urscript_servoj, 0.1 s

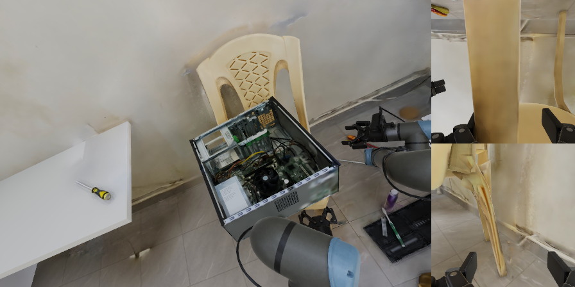R joints -105 -148 -82 -3 158 -51, 760 -318 338, 48 83 -28, 87 -50 0, 88. L joints -125 -127 -129 -103 -122 -5, 479 -85 288, 100 -2 -2, 2 100 -9, 76. Camera -2 -10 1349, 66 24 -71, -5 -93 -35
servoj([-1.8398, -2.5868, -1.4234, -0.0558, 2.7559, -0.8863]) # right
rq_move(0) # right
servoj([-2.1733, -2.2156, -2.2600, -1.8023, -2.1363, -0.0940]) # left
rq_move(33) # left

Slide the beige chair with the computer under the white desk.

servoj([-2.1642, -2.2101, -2.2730, -1.7936, -2.1289, -0.0945]) # left
